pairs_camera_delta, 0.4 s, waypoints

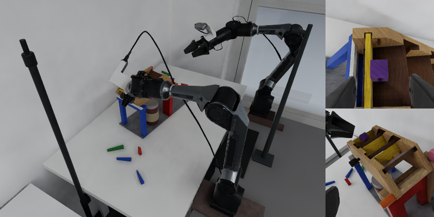R 127 -253 1039, -87 49 -7, -27 -37 89, 88. L -128 -75 919, -26 -4 97, 48 -87 9, 50. Camera 775, 0 -78 -63

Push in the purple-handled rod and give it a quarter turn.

R: position x=-42 y=-1 z=+63 rotation rx=+3.3 ry=+8.4 rz=-7.5 grip=-58 | L: position x=+4 y=-13 z=-47 rotation rx=-0.3 ry=-4.9 rz=+11.2 grip=+38
